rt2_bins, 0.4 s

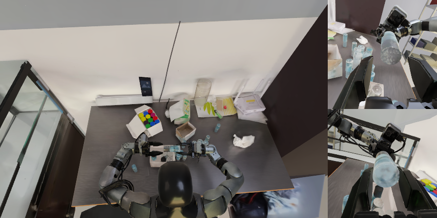R 272 -30 214, 0 99 16, 97 -4 25, 31. L 275 58 214, -3 -100 0, -96 3 27, 49. Camera -84 49 1092, 57 -1 -82, -3 -100 0

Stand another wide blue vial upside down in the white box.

0 128 128 128 128 128 128 194 127 115 128 128 128 128 100
